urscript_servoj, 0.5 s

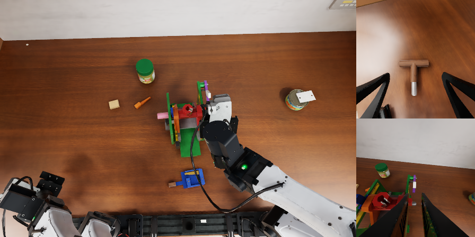R joints 44 73 37 8 38 14, 333 -75 189, 93 4 -38, 7 -100 6, 25. L joints 64 58 14 -6 -2 -3, 109 480 46, 26 59 -77, 92 -38 2, 96. Camera 67 31 785, 36 0 -93, -2 -100 -1
servoj([0.7629, 1.2795, 0.6426, 0.1406, 0.6557, 0.2432]) # right
rq_move(189) # right
servoj([1.1119, 1.0154, 0.2461, -0.1133, -0.0407, -0.0448]) # left
rq_move(2) # left

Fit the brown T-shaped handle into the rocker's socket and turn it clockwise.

rq_move(187) # right
servoj([1.1141, 1.1152, 0.2420, -0.0066, -0.0542, -0.0400]) # left
rq_move(0) # left
